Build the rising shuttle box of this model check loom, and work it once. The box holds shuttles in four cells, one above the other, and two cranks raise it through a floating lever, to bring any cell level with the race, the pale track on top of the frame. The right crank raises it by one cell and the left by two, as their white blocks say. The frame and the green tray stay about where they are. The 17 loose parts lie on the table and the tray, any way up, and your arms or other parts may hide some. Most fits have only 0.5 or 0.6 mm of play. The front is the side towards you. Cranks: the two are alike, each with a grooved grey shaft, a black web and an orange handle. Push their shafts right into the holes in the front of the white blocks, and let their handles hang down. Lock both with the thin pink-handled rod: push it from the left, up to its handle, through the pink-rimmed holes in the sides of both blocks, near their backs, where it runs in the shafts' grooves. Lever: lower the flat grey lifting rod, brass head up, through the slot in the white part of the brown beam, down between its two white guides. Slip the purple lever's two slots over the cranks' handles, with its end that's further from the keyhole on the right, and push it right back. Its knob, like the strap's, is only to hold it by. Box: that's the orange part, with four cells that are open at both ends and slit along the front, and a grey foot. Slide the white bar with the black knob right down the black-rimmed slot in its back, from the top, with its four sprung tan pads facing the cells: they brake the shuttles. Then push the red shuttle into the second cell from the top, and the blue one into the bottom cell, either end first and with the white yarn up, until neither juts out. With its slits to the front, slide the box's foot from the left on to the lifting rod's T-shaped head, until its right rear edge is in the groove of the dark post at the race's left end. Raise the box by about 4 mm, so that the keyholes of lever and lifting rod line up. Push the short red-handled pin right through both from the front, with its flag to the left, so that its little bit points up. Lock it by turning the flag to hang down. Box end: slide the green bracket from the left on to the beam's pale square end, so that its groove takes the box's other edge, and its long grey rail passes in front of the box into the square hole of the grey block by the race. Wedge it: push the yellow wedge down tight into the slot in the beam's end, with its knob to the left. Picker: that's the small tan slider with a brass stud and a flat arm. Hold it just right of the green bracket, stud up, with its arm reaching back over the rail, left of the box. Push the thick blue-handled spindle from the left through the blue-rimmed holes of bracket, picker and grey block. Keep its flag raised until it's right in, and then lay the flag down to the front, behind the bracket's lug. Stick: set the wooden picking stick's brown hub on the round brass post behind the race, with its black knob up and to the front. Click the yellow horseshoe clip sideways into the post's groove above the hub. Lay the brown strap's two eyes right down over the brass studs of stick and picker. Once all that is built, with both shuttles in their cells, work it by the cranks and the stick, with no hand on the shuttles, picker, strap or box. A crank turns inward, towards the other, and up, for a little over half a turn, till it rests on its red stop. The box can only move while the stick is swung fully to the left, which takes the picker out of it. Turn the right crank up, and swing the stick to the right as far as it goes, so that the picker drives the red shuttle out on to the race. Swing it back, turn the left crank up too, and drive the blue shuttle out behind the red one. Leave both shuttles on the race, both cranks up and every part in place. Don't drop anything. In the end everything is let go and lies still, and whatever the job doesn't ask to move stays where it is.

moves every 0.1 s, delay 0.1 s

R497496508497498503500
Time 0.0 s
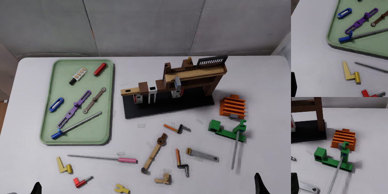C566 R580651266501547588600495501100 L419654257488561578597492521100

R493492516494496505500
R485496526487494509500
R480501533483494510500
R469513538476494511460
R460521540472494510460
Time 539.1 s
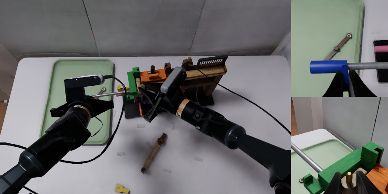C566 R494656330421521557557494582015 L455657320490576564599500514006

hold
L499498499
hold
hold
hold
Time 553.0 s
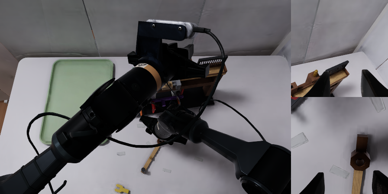C566 R510700304492599506588510453047 L518598324554539574583464458031

R506516493496504494500 L498507503
R504508496498502496500 L498507503
R502503497498501497500 L498507502
R502502497 L499507502
R502502497 L499507502
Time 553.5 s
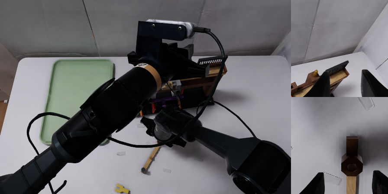C566 R511704303497600503586504449047 L518598324554539574583464458031

R503502496 L499507502
R503502496 L498507502
R503502496 L498507503
R503502496 L498506502
R503502496 L498506502
R502502497 L498506502
R501501498 L499506501
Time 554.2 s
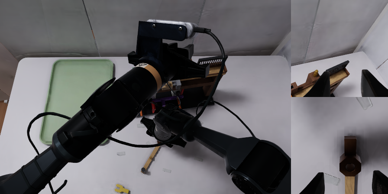C566 R512704302498600502586502448047 L518599324554539574583465458031

L499506501
L498506501
L498506502
L498505502
L498506501
L498505501
R500511499 L498506501
R500522499 L498506501
R500526499 L498506501
R500526499 L498506501
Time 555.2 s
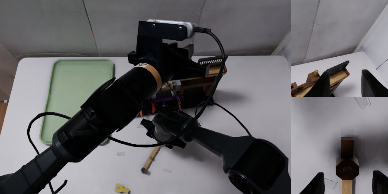C566 R512708302500600501586500448047 L518599324554539574583465458031

R500519499 L498506501
R500513500 L498506502
R500508500 L498506502
R501505500 L499505501
R501503499 L499505501
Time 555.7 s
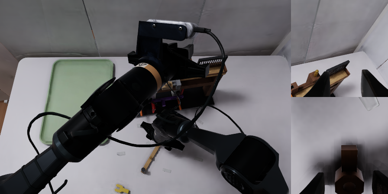C566 R512714302500600501586501448047 L518599324554540574584465458031

R501502499 L499504501
R501502499 L498504501
R501502499 L498504501
R501502499 L499504501
R501502499 L499504501
R501502500 L499504500
L499504501
L498503501
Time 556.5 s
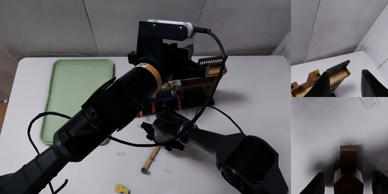C566 R512714301500600501586501448047 L518599324554540574584465458031

L498504501
L499504501
R501501500500500499460 L503487492502503495500
R501500500500500499460 L508470484504506489500
R501481503501500501468 L516454475507510481494
R500463505502500503475 L522445468508513476494
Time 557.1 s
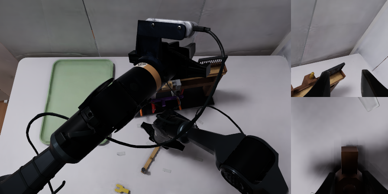C566 R512714301500600501586501448026 L520595323558535574580461455030

R505442509505498507475 L526451460507516473500
R510429511507495511475 L526461456505517472500
R516423513511494514490 L521491456501517474500
R520424511513493515490 L516515457498516476500
R525424506515492515490 L505537460494513480500
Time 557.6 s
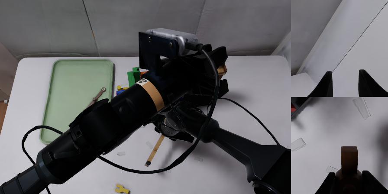C566 R515691306487599511587516453026 L529581307580504560551442436026

R527423503517491514490 L498548461492511482500
R530424497520491513490 L487554463491509484500
R532424493522491513490 L480555465491507485500
R530433490522492511490 L476559471490505489500
R526440489521492509490 L476562476490503493500
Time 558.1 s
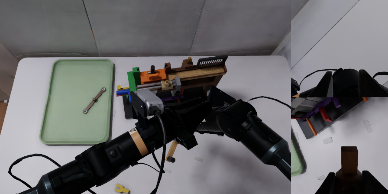C566 R528661306467589532586542470026 L526605292587492550529427438026

R515462492514495505490 L482567486489501501500
R506479496508497503490 L488571493489500507500
R501490499504499502490 L492571498489499511500
R500493500 L494572501489499514500
R499492501502499502490 L502559506491498512500
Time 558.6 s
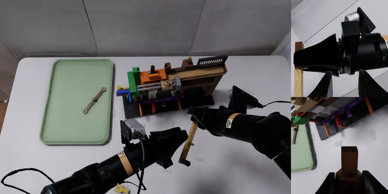C566 R533651303461582541585550481026 L520636287587507549534420451026

R499491502503499502490 L509546509493499509500
R499491502503499502490 L514528511496499505500
R499491502503500502490 L517514512
R499491502502500502490 L513503508
R499491502502500502490 L507499505
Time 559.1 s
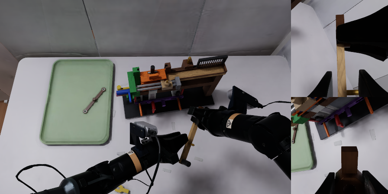C566 R533651303461582541585550481026 L524649290585518549542420456026

R499491502503500502490 L503499502
R499491502503500502490 L501499502
R499491502502500502490
R499491502502500502490
R499491502502500502490
R499491502502500502490
R499491502503500502490
R499491502503500502490
R499491502502500502490
R499491502502500502490
R499491502503500502490
R499491502503500502490 L505502503499500499500
R499491502502500502490 L509504506
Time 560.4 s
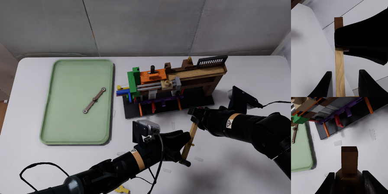C566 R533651303461582541585550481026 L525649291585517549541420456026

R499491502502500502490 L513506507498499498500
R499491502503500502490 L515506506
R499491502503500502490 L515506506499500498500
R499491502502500502490 L516506505
R499491502502500502490 L511504502
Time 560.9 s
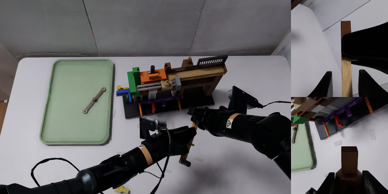C566 R533651303461582541585550481026 L530652295585516550540418459026

R499491502503500502490 L506501499
R499491502503500502490 L503500497
R499491502502500502490 L502499497
R499491502502500502490 L502500497
R499491502503500502490 L501500497
R499491502503500502490 L501500497
R499491502502500502490 L501500496
R499491502502500502490 L501500496
R499491502503500502490 L501500497
R499491502503500502490 L501500497
R499491502502500502490 L501500497
R499491502502500502490 L501500496
R499491502503500502490 L503500494
R499491502503500502490 L504500492499502500500
